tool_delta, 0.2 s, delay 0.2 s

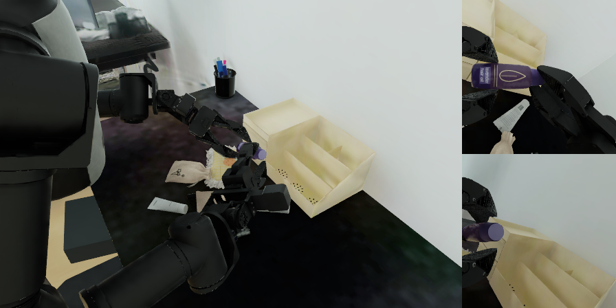R 75 551 656, 38 11 92, 35 90 -25, 49. L 39 579 714, 85 43 -30, -51 57 -64, 40. Camera 716, 0 64 77, 100 0 0

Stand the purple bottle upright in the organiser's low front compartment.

R499500507500499499458 L500500500500500500460
